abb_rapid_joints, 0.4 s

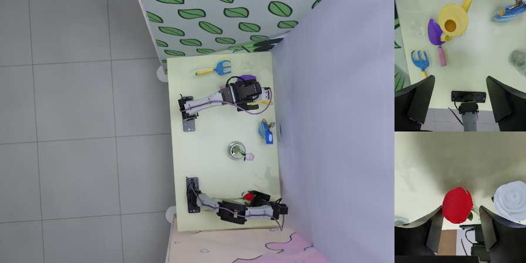R joints -9 122 90 -71 -4 13, 312 -262 30, -20 10 -97, -39 -92 -2, 60. L joints 11 84 111 -87 4 9, 274 279 312, 50 3 -86, 3 -100 -1, 87. Camera -18 110 2007, 3 1 -100, 100 -6 3
T_ROB_R: MoveAbsJ [-9.4,122.0,90.1,-70.6,-4.1,12.9], vmax, fine, tool0;
T_ROB_R: g_MoveTo 59.7;
T_ROB_L: MoveAbsJ [11.3,84.4,111.1,-86.8,4.2,8.9], vmax, fine, tool0;
T_ROB_L: g_MoveTo 87.0;

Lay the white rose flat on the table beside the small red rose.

T_ROB_R: MoveAbsJ [1.8,88.7,77.9,-66.4,-1.1,11.8], vmax, fine, tool0;
T_ROB_R: g_MoveTo 60.1;
